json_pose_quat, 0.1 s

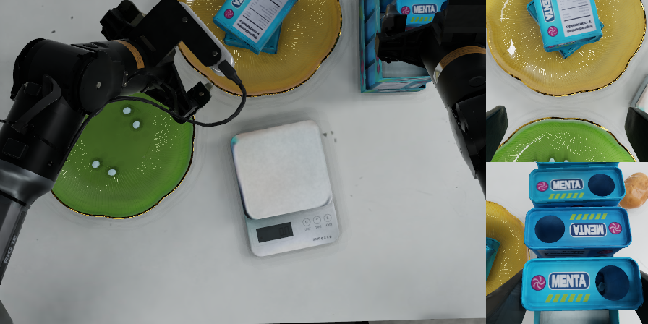R 455 -238 185, 64 -2 -77, -1 -100 2, 79. L 423 64 144, 23 -31 -92, -79 -62 1, 99. Camera 288 -29 805, 0 2 -100, -4 -100 -2
{"right": {"position": [0.455, -0.238, 0.185], "rotation": [0.011, 0.941, -0.004, 0.339], "gripper": 0.079}, "left": {"position": [0.423, 0.064, 0.144], "rotation": [0.091, 0.883, -0.427, 0.173], "gripper": 0.099}}

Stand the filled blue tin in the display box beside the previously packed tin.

{"right": {"rotation": [0.013, 0.941, -0.009, 0.339], "gripper": 0.100}, "left": {"gripper": 0.100}}
